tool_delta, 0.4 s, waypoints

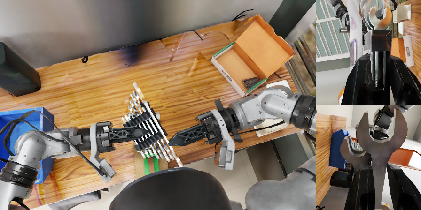R 30 511 91, -93 5 -36, 2 -98 -20, 17. L -32 533 115, 99 2 13, -4 99 16, 19. Camera 698, 0 95 31, 100 0 0

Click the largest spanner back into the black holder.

R500494500498500500483 L499493499499500500481
